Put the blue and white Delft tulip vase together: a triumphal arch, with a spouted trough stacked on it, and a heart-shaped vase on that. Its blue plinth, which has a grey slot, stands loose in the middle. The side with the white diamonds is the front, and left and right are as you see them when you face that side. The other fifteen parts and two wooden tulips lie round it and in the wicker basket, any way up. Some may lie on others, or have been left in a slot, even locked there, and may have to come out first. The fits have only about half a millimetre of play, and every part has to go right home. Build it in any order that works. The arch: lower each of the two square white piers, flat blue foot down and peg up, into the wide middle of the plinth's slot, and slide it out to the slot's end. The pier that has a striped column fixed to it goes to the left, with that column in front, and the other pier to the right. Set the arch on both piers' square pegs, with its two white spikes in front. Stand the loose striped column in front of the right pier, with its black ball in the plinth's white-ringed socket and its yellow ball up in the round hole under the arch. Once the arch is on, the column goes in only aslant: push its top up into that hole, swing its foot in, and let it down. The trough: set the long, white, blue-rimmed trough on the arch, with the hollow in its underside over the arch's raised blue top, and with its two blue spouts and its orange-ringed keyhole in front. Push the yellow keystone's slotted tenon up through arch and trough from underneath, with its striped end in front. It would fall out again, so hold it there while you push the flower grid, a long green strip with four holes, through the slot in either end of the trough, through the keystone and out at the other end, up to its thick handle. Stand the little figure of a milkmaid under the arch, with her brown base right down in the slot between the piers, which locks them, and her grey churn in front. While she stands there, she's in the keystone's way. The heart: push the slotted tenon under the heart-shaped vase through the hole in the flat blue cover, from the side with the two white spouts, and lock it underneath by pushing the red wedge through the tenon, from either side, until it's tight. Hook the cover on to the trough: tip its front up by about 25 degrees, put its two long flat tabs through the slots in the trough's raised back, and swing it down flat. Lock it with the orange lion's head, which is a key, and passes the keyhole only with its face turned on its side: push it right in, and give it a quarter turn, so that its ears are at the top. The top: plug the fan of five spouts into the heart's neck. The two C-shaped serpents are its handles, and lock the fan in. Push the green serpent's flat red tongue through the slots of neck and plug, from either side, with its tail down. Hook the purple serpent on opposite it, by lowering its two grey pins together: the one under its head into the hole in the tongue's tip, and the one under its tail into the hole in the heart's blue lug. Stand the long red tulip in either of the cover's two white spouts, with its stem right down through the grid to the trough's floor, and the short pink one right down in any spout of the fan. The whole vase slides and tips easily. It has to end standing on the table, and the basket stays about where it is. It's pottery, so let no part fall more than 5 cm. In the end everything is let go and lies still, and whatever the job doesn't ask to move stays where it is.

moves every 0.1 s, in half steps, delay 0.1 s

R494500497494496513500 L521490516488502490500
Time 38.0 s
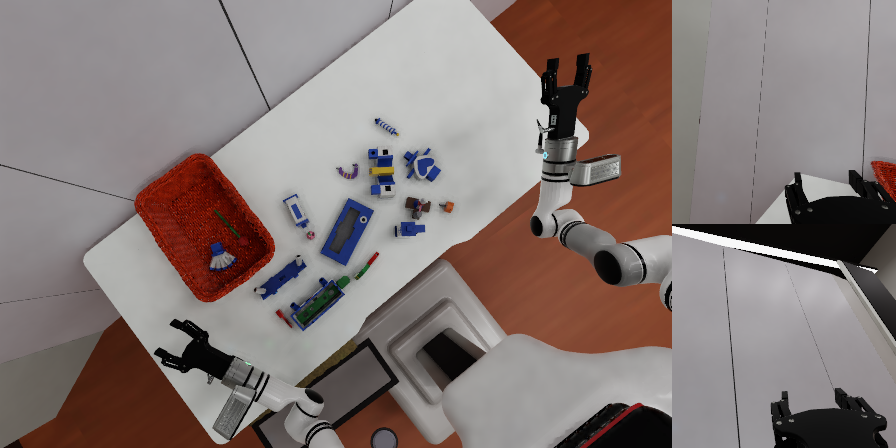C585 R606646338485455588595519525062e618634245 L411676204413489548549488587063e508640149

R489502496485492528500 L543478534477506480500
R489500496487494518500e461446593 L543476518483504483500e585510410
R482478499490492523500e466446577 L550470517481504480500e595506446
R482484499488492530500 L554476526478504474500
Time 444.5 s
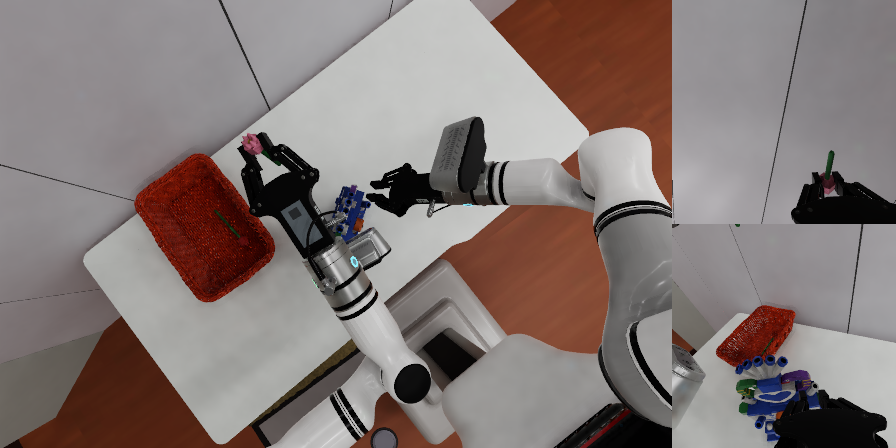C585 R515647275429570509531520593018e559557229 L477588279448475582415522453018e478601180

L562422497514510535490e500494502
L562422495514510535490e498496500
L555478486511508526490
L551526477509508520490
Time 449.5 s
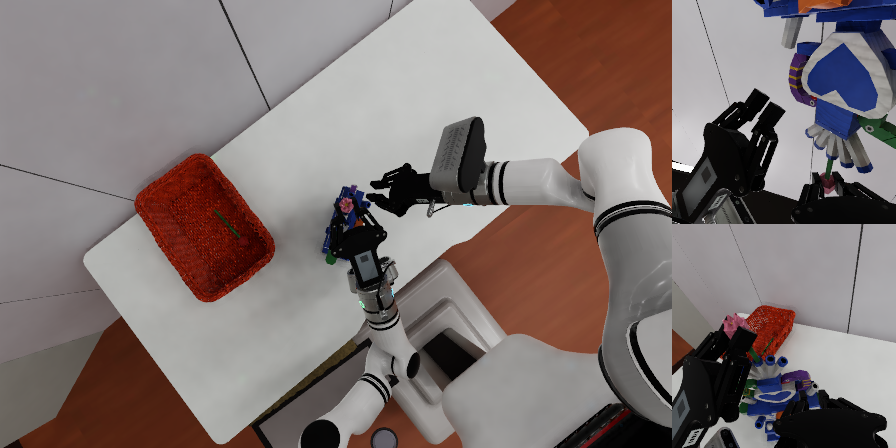C585 R515647275429570509531520593018e559557229 L502619266469450581407499464018e496629173

L500516500
L500516500
L500510498
L500510498
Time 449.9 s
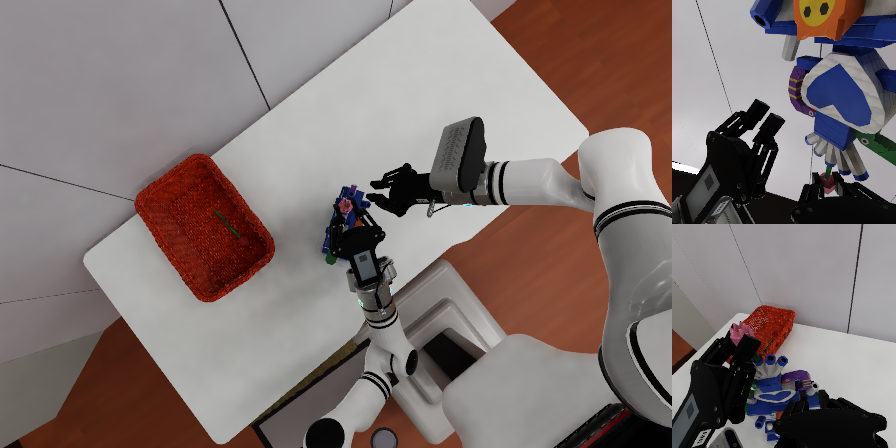C585 R515647275429570509531520593018e559557229 L502622266469450581407499464018e498630173

L500514500
L500510500
L500504500
hold
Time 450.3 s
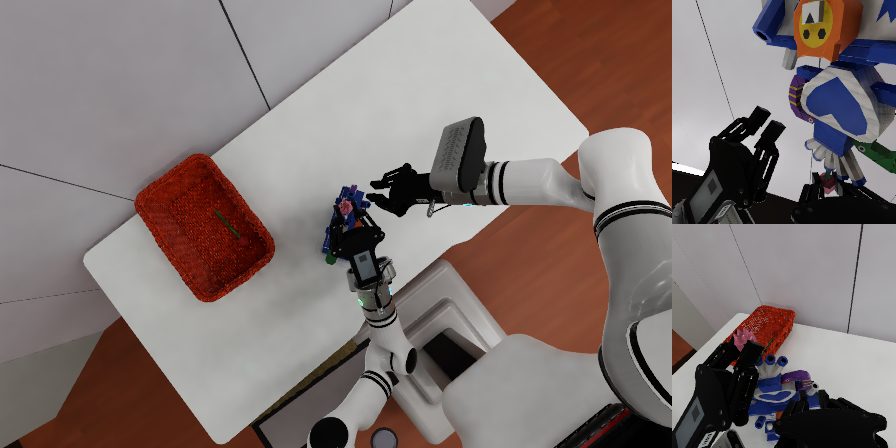C585 R515647275429570509531520593018e559557229 L502624266469450581407499464018e499630173

hold
hold
L500500500500500500514
L500500500500500500514
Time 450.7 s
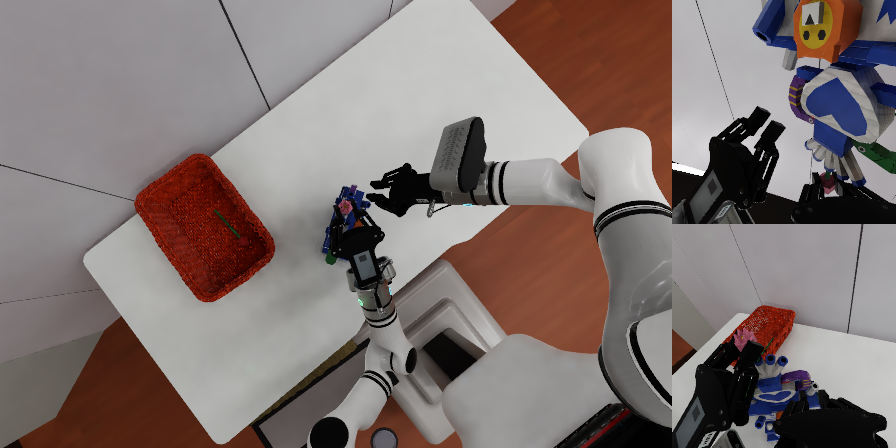C585 R515647275429570509531520593018e559557229 L502624266469450581407499464020e499630173

L500500500500500500510
hold
hold
hold
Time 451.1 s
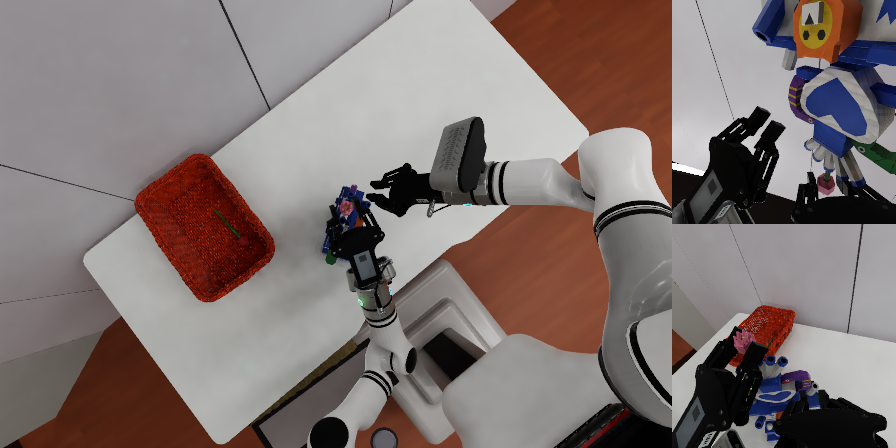C585 R515647275429570509531520593018e559557229 L502624266469450581407499464030e499631173

hold
L504506489
L508514479
L505510485
L504502487
L507498483
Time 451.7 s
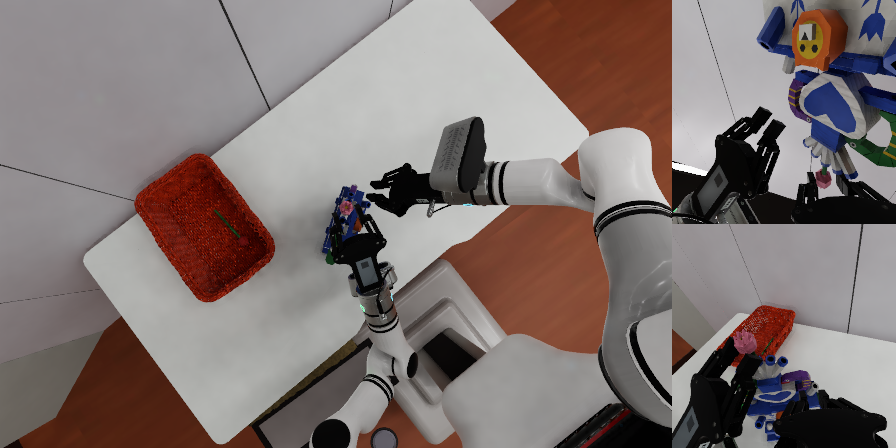C585 R515647275429570509531520593018e559557229 L504626263469450581407499464030e499632172

L505500483
L503500484
L503500484
L502500486
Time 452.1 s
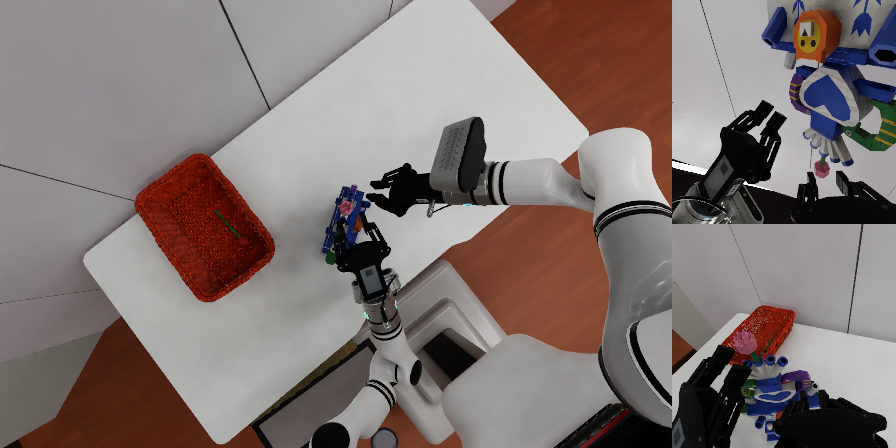C585 R515647275429570509531520593018e559557229 L505625260469450581407499464030e499632170

L502500486
L502498490
L499498494
L498500498
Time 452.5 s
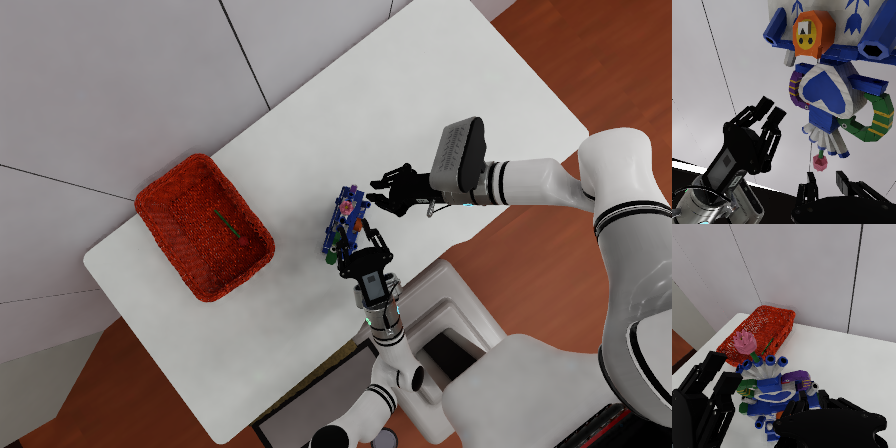C585 R515647275429570509531520593018e559557229 L506625258469450581407500464030e499632169

hold
hold
L471500493491500492500
L442502485480502484500
L438502485482502487500
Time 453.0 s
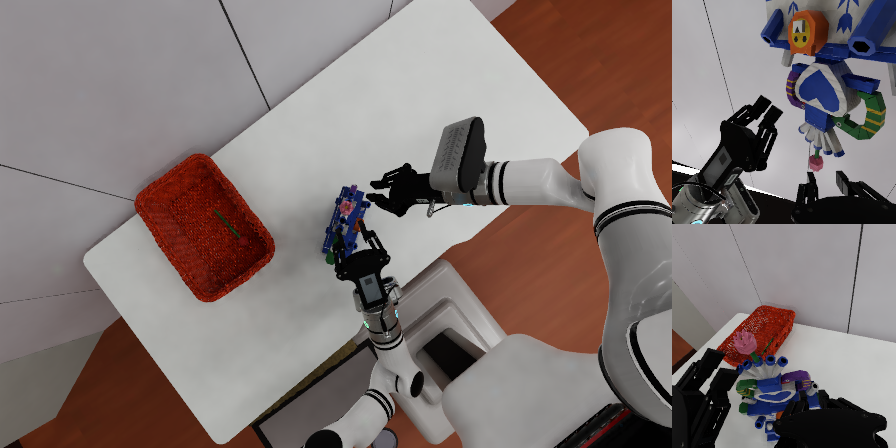C585 R515647275429570509531520593018e559557229 L501626256467458585406503465030e493629166

L438502485480502486500
L434502484477504484500
L440498485482502489500
L438498485482500489500
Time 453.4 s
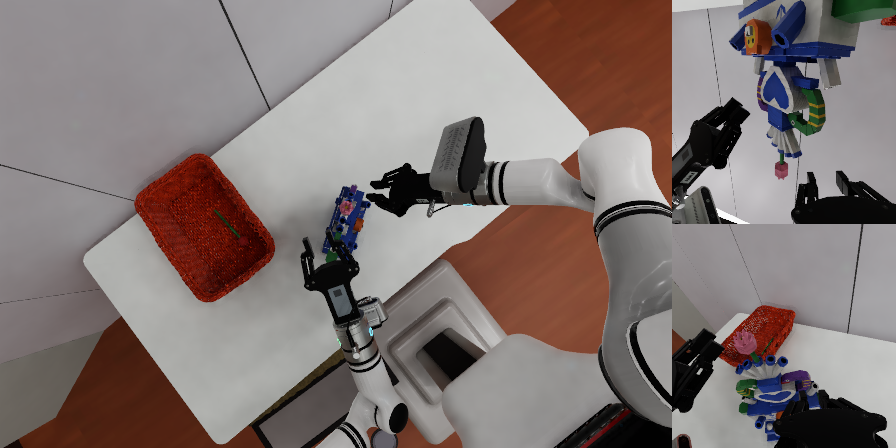C585 R515647275429570509531520593018e559557229 L490626254466472590406508466030e481620159

L434500484479502484500e446424450
L442496485482502489500e456430453
L440498483480500488500
L432500482477502484500
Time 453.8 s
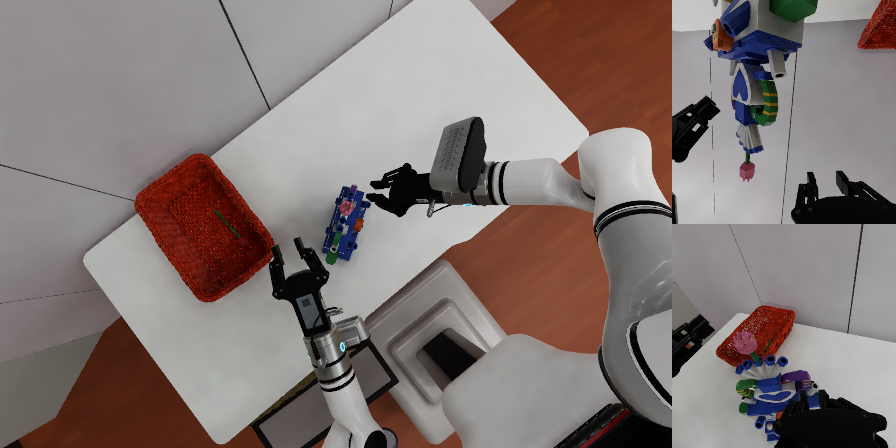C585 R515647275429570509531520593018e559557229 L479627251465489593407514466030e472606151

L442494485482500489500
L440492485481500491500
L438496485479502484500
L440490485481500493500
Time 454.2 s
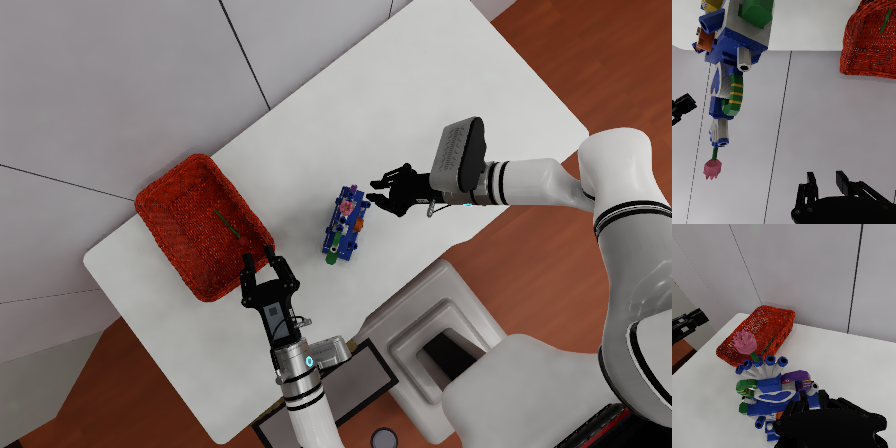C585 R515647275429570509531520593018e559557229 L467628248466508594409521465030e467587145

L443494490479498490500
L438504493475498481500e515402472
L441508500473498481500e520410481
L447518503471498483500
